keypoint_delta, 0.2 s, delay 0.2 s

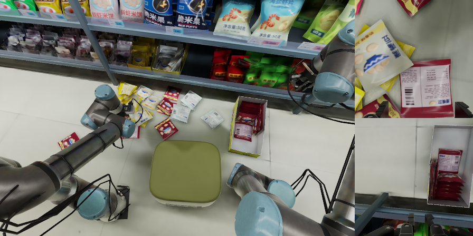R 476 572 432, 18 96 22, -97 14 20, 18. L -321 916 450, 3 100 0, -3 0 -100, 88. Camera 1003, -2 89 46, 100 2 0

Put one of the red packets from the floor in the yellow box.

R500500500504499499496501501 L486503489508500500496501500
